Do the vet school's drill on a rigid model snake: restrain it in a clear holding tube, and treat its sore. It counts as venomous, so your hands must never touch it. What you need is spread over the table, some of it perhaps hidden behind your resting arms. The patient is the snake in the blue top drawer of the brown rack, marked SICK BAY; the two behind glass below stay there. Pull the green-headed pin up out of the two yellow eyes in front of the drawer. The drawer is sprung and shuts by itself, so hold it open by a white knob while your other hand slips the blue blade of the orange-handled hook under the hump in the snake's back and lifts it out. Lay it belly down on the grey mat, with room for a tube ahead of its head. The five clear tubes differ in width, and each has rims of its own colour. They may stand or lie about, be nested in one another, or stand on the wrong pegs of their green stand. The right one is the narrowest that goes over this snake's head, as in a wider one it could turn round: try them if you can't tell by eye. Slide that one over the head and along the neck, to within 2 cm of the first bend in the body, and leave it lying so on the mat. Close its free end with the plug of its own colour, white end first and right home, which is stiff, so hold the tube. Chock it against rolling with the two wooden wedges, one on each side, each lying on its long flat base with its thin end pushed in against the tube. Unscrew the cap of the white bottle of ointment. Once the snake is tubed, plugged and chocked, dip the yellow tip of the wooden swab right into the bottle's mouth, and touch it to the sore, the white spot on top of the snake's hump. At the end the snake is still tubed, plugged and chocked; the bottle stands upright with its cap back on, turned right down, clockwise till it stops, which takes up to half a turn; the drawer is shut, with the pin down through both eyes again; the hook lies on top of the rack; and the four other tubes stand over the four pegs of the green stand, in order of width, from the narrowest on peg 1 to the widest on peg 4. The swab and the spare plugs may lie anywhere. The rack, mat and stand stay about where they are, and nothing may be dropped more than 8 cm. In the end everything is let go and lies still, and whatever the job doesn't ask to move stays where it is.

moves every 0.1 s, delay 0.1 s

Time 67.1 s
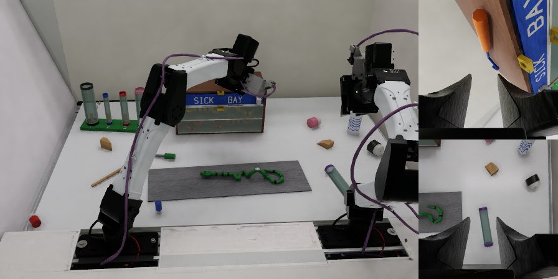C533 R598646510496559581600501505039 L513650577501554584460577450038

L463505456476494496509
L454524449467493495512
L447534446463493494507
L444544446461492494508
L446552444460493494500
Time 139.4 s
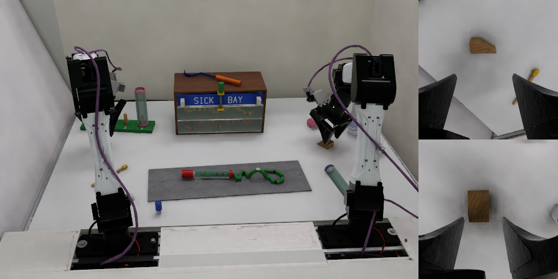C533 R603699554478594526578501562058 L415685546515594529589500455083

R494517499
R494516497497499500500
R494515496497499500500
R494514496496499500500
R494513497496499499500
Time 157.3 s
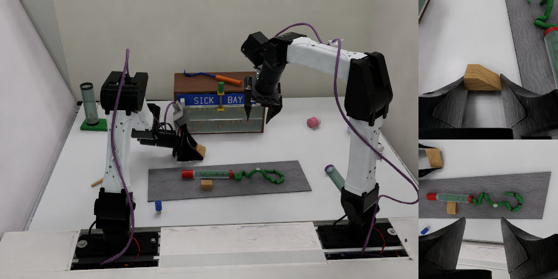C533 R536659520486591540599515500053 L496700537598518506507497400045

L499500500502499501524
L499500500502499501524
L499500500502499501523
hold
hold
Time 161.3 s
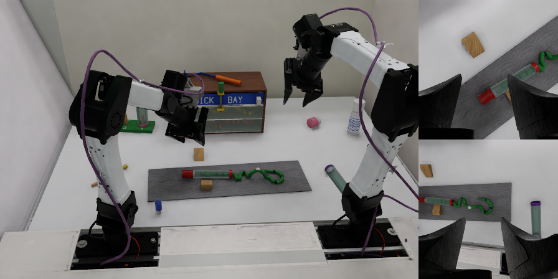C533 R562646523482583553598519504053 L490681526543571556586485452068

L499516523484460515500
L498513519488467512500
L500508518491473510500
L501504514495480506500
L502503512497485504500
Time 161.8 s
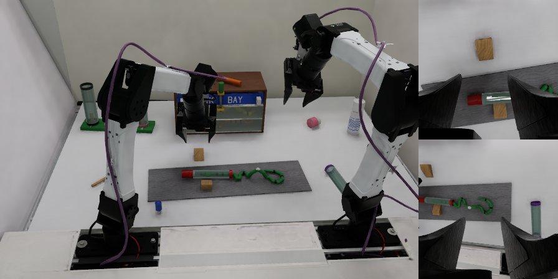C533 R562646523482583553598519504053 L492684533505586551600498493068

L501503509499491503500
L502502509501494502500
L504502511502497501500
L506501512503497500500
L507501512503498499500
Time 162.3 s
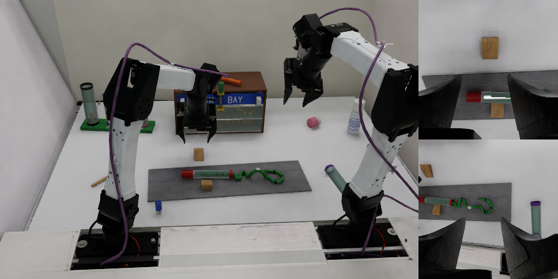C533 R562645523482583553598519504053 L491685533496588547600503504068

L506501511
L505500508
L504498507
L503497506
L503497505
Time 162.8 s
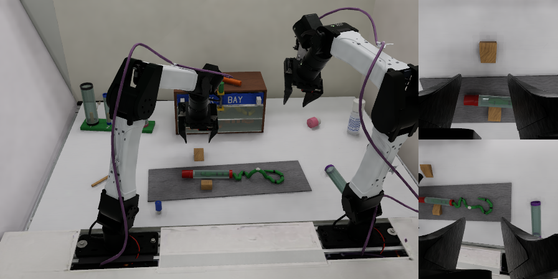C533 R562645523482583553598519504053 L492685535495588548600503506068

L502499503
hold
hold
hold
hold
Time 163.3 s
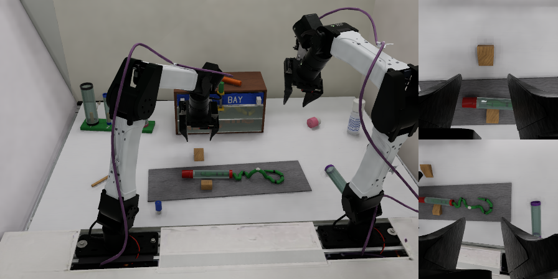C533 R562645523482583553598519504053 L493685536496587550600502506068

L500517504499500501490
L500533508499500501490
L499544512499500501493
L497548511
L495539507
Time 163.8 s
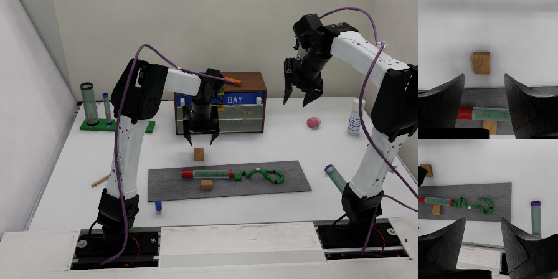C533 R562645523482583553598519504053 L495692539495587549600502506058

L494529506
L493519505
L492515503
L491513500
L490512496498501501500
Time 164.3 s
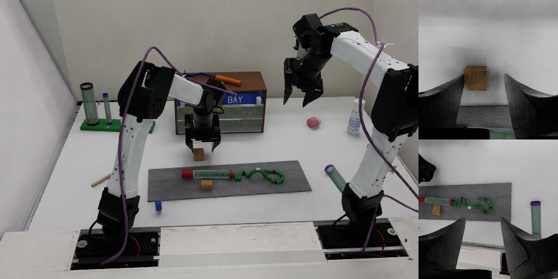C533 R562646522482583553598519504053 L496700542496586551600501507058

L489511495497501502500
L489510494497501502500
L490509494497501502500
L490509494497501502500
L491508494497501501500
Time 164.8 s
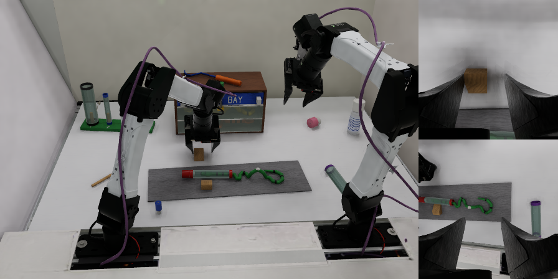C533 R562645522482583553598519504053 L495701542496586551600501507058

L495505496
L499502498
L500501497
L500501497
L498502495
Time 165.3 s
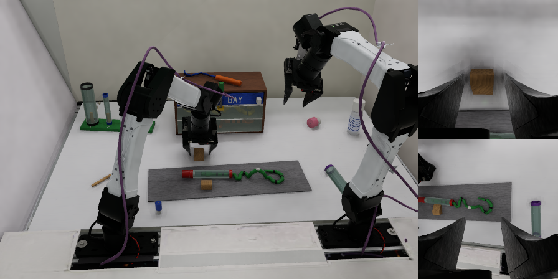C533 R562645522482583553598519504053 L493702542495586550600502506058

L497502494
L497502494
L497502494
L497501494
L497501494
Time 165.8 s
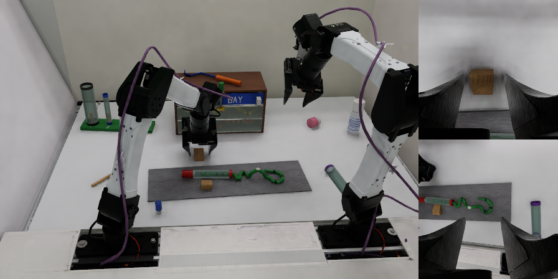C533 R562645522482583553598519504053 L493703542497586551600501506058

L497501494498500501460
L497501494498500501460
L496502494497500502460
L496501495498500502469
L496501495498500502469
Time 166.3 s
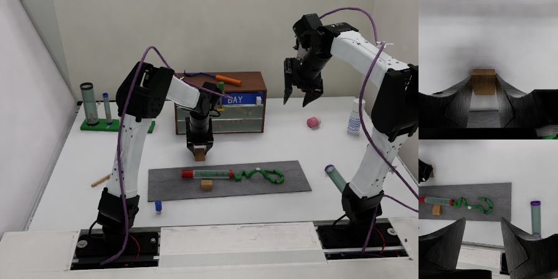C533 R562645522482583553598519504053 L493703542497586551600500506031

L496501495497500502469
L496501495497500502490
L497501495
L497501496
L497501496
L497501496
L497501496
L497501496
L497501496
L497487496
L497473496
L500464492
L506456492
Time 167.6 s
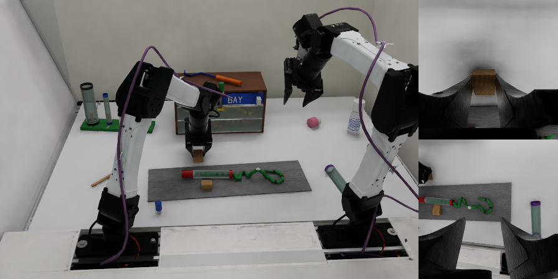C533 R562645522482583553598518504053 L492703540495588548600503505031

L515455489506501497490
L523455485509502495490
L528462483510503494490
L526473479508502495490
L519483485507500496490
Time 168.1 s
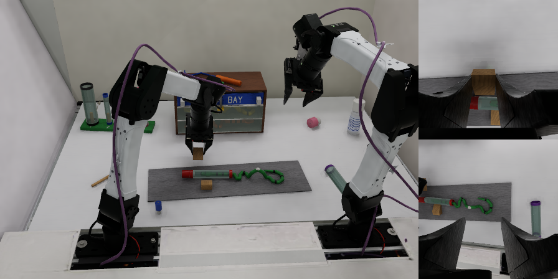C533 R562645522482583553598518504053 L493693529495590543600506500031

L515487493507498496490
L512486503508497495490
L512483509509497495490
L512482512509497494490
L512482512509497495490
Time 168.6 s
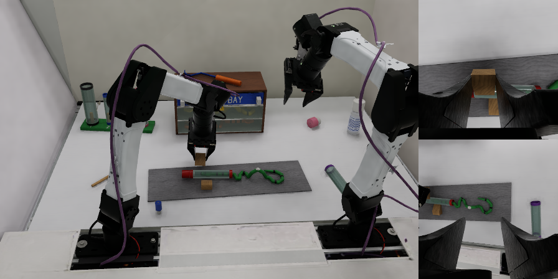C533 R562645522482583553598518504053 L495694523495591541600507498031

L512482512509497495490
L512482512509497494490
L512483512509498495490
L511486512508498495490
L508491511506499497490
L505496508503499498490
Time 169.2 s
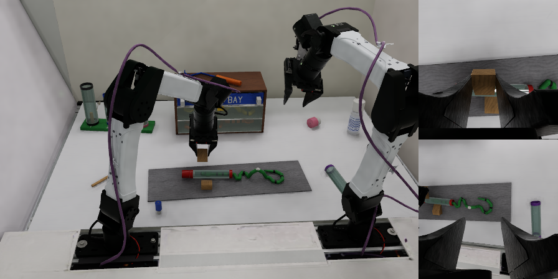C533 R562645522482583553598518504053 L496690524496589546600504500031

L503498506
L503499504
L502499503
hold
L499503499
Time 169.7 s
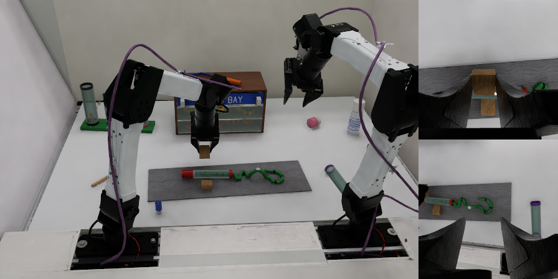C533 R562645522482583553598518504053 L498689526498587549600502501031

L499504499
L499504498
L501515499
L504525499499502501490
L506536499
L506545496498503501490
L503538493497502502490
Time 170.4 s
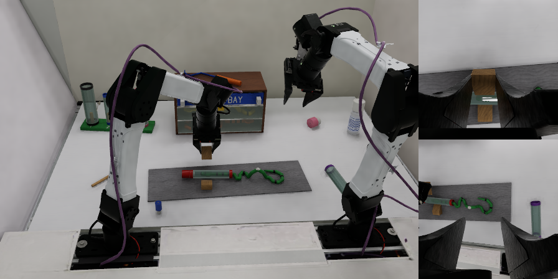C533 R562645522482583553598518504053 L499691527499586550600500501031

L501525494498502502490
L501514492
L499511487
L497513482
L496512479
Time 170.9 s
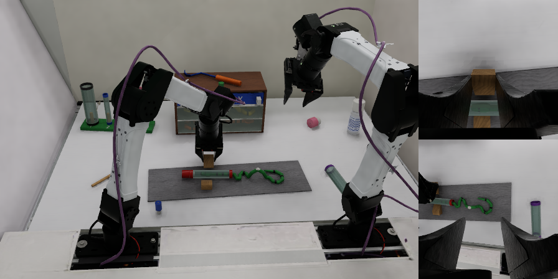C533 R562645522482583553598518504053 L501698527499587550600501500031

L496508485
L497504490
L497502493
L496502493
L496502493500500500524
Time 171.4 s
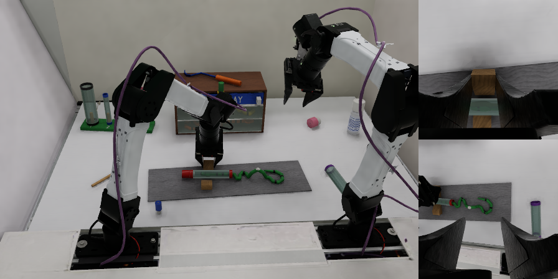C533 R562645522482583553598518504053 L501701523498587548600503499031

L496502493500500500523
L496502493500500500522
L497502493
L498502494
L498502495
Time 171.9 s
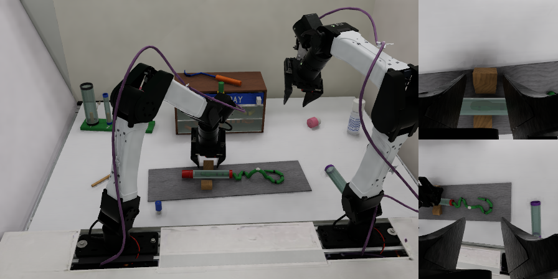C533 R562645522482583553598518504053 L500701523499587550600502499053

L498502496
L498502496
L498502497
L499502497
L499502497
L499502497
L499502497
L499502497
L499502497
L499501505
L500500513
L501498521
L502497529
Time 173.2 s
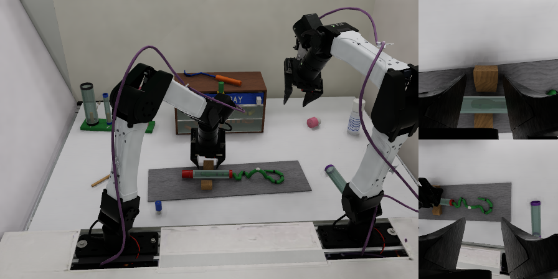C533 R562645522482583553598518504053 L500701522499587549600502499053

L504497536
L503496539
L503497530
L503497522
L502498515
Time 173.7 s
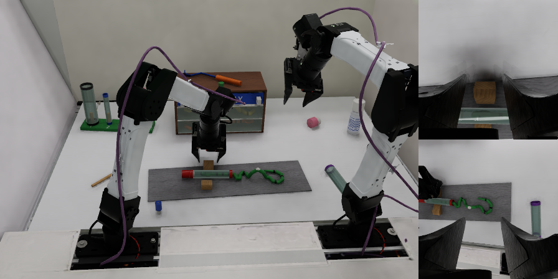C533 R562645522482583553598518504053 L501701529498588547600503499053

L502498515
L503498516
L503498516502500498500
L503498515502500498500
L503499510
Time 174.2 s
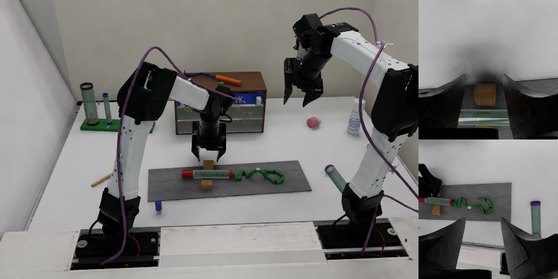C533 R562645522482583553598518504053 L501701531498588547600503499053

L503499506
L503499503
L503499503
L502499503
L502499502
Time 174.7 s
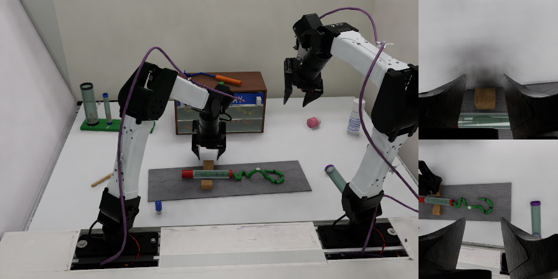C533 R562645522482583553598518504053 L501701533498588547600503498053

hold
hold
hold
hold
L500500499500499500462
L500500499500500500462
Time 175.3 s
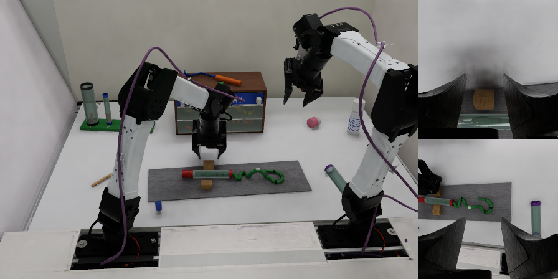C533 R562645522482583553598518504053 L501700533499588548600502498053

L500500499500500500474
hold
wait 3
L499500495
L499500491
L499500487
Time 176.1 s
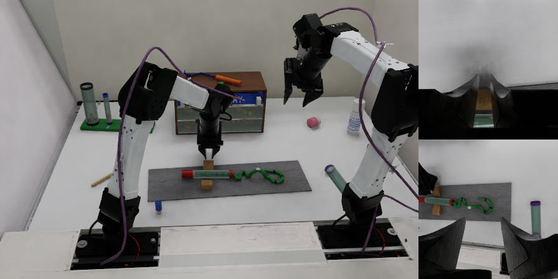C533 R562645522482583553598518504053 L501700533499588548600502498016

L497500484
L497498482
L499494484
L500492484
L499492485
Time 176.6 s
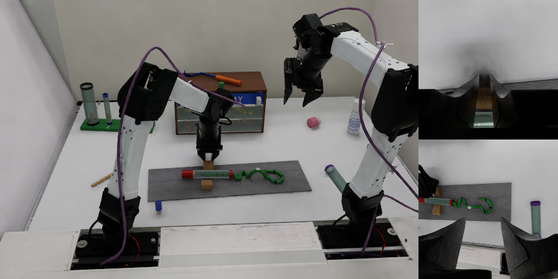C533 R562645522482583553598518504053 L501703530499588547600503497016

L498492484
L498492485
L497492487
L497493488
L497495489
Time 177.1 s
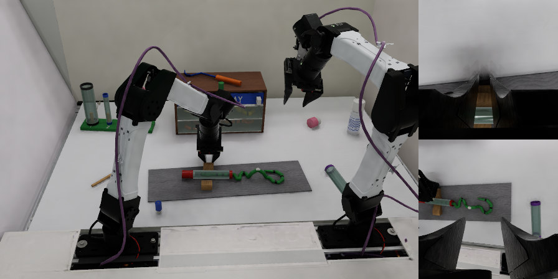C533 R562645522482583553598518504053 L501702527500588548600502498016

L496496490
L496496490
L496496490
L496496492
L497497495
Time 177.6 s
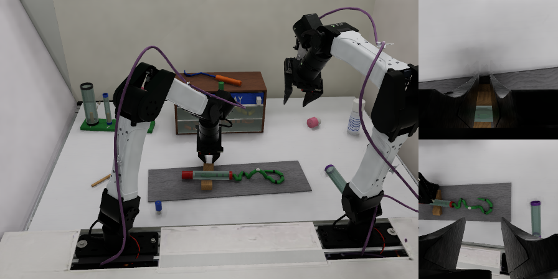C533 R562645522482583553598518504053 L501701526500588548600501498016

L496499498
L496500499
L497501499
L497500499
L498500499
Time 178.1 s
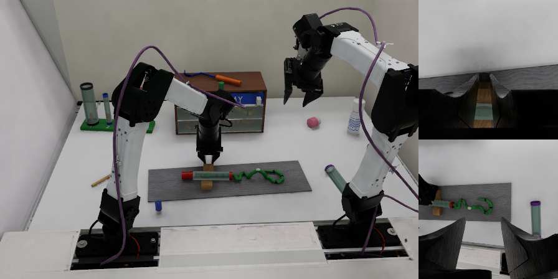C533 R562645522482583553598518504053 L501700525499587549600501499016

hold
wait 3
L500495505
L500490511
L500478512
L502466513
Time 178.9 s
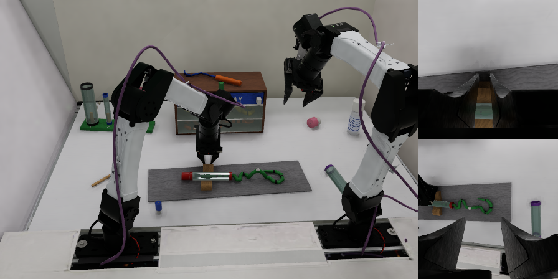C533 R562645522482583553598518504053 L500700524498588548600503499016

L499459515502500499500
L495456513503499499500
L479457512506498500517
L465459512510496501517
L447460520514493502536
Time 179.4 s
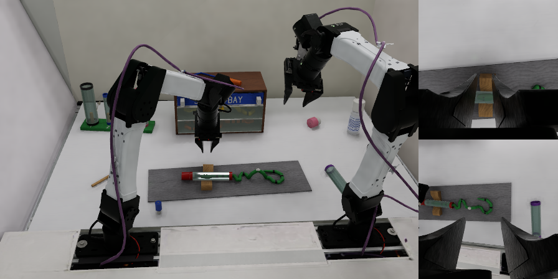C533 R562645522482583553598518504053 L499689526498588548600503500021

L433464527517491504525
L429469540519490504540
L430472553522490505528
L435475563523491505525
L439476569524492505509
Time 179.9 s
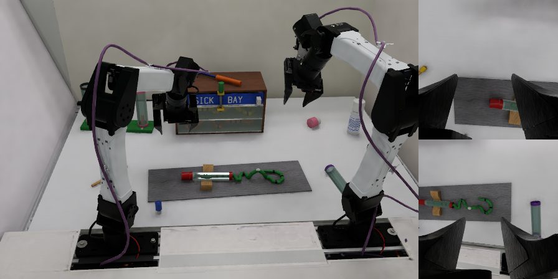C533 R562645522482583553598518504053 L472675535486577562599504517082

L446478573523494504500
L451482576523495504500
L462490574519496504500
L472492572517497504500
L481487565517499502500
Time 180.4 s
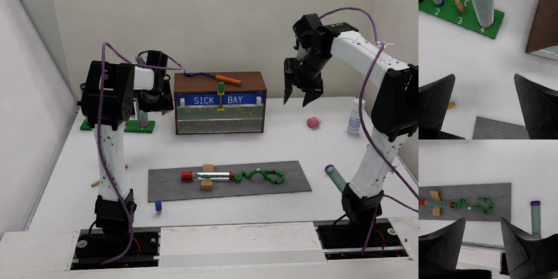C533 R562645522482583553598518504053 L452672553475564572596505529088

L485483557516499502500
L488483546514500501500
L491485539512500501500
L494488530510501501500
L496491525508501501500
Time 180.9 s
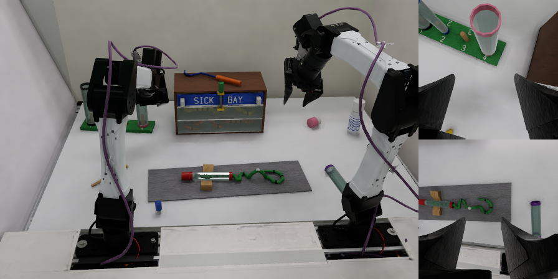C533 R562645522482583553598518504053 L446672566472557577595504532088

L497491522507501501500
L498492521507501500500
L497493521506501500500
L497493521506501500500
L498494518506501500500
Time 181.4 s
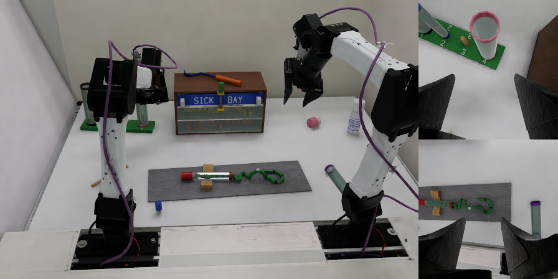C533 R562645522482583553598518504053 L446671569471555579595503532088

L500494512505501500500
L502495506503501500500
L503496503
L502498501
L502500500
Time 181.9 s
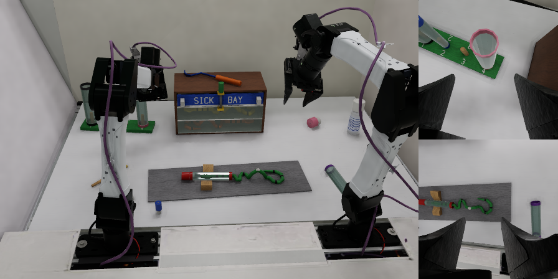C533 R562645522482583553598518504053 L445669573471551581595502532088

L502502499
L502502499
L501502499
L501502499
L501502499
L501502498
L501502498
L501502498
L501502498
L500502498
L500502498
L500502499
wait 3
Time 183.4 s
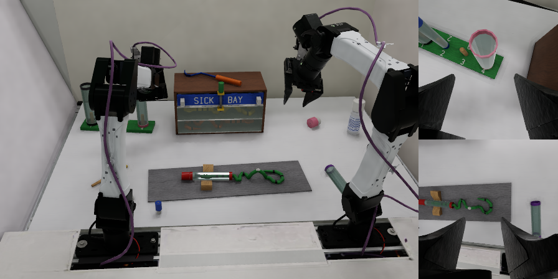C533 R562645522482583553598518504053 L445669573471551581595502532088

hold
L496513511500500499488
L492525521500500499488
L491532528501501499492
L488530529
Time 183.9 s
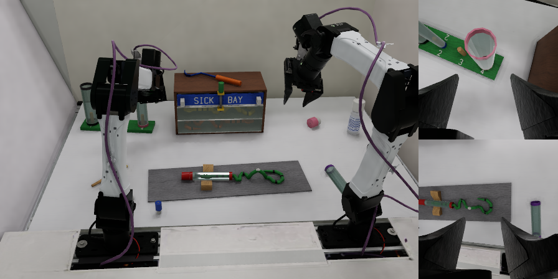C533 R562645522482583553598518504053 L445672574471552580595503532077

L488517526504500500500
L491503526507500500500
L493495524508501500500
L494495521508501500500
L494495515506500501500
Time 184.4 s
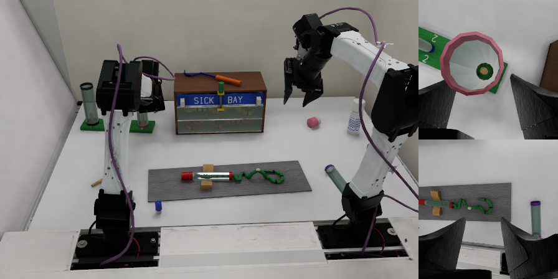C533 R562645522482583553598518504053 L443686581472555579595503532077

L494493511505500501500
L495491509505500501500
L495489508505500501500
L495489508505500501500
L495490507504500501500
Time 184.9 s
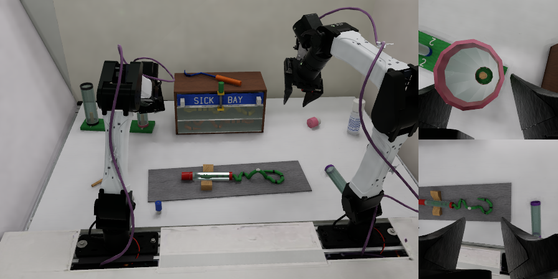C533 R562645522482583553598518504053 L442687583472554579595502531077

L495490507504500501500
L496493504
L498497502
hold
hold
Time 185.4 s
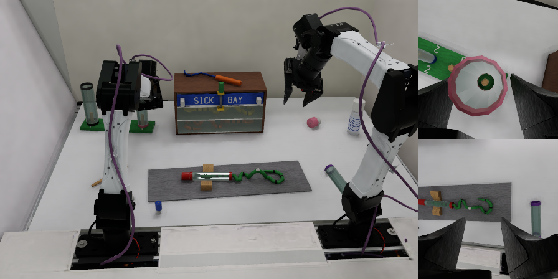C533 R562645522482583553598518504053 L441684585472551581595502532077

L501501499
L501502499
L501502499
L501502499
L501502499
L501502499
L501502499
L501501499
L501501499
L501501499
L501501499
L501501499
L501501499
L501501499
L501501499499500499460
L501501499499500499460
L501501499499500500460
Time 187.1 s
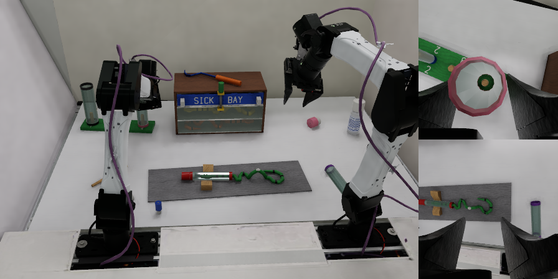C533 R562645522482583553598518504053 L441684585472551581595502532052

L500501499500500500461
L500500499500500500463
L500501499500500500463
L500501499500500500463
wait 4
L500494499
L500487498502500500490
L500481498503500499490
L500474497504500499490
L500468496505500499490
L499461496506500500490
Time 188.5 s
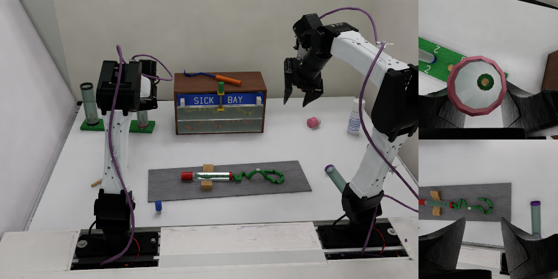C533 R562645522482583553598518504053 L441684585472551581595502531038

L499456497507499500490
L499453497508499500490
L499452498508499500490
L498451499507499500490
L498450496506499500490
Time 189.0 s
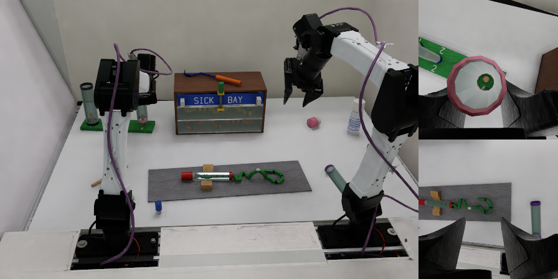C533 R562645522482583553598518504053 L441678583473550582595501531038

L498449493507499500490
L497448487507499500490
L495450481507499500490
L486459478504496500490
L478474476500494500490
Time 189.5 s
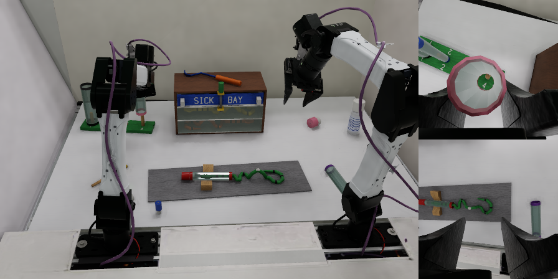C533 R562645522482583553598518504053 L441668580473549583595501531038

L472486480497492500490
L469494481495491500490
L474493484496492500490
L481488488499494500490
L488483493502495500490
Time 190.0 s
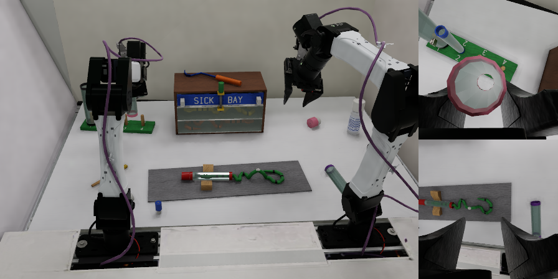C533 R562645522482583553598518504053 L434667574469554578593503536038

L490480496504496500490
L491478498505496500490
L491477499506496500490
L491477499506496500490
L491477499506496500490
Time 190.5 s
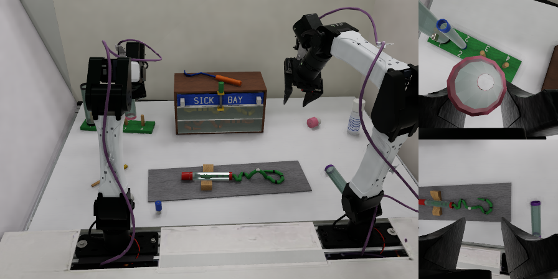C533 R562645522482583553598518504053 L433669572468556576593504536038

L492478499506497501490
L494482500505497501490
L497490501503498501490
L499498502
L501502503
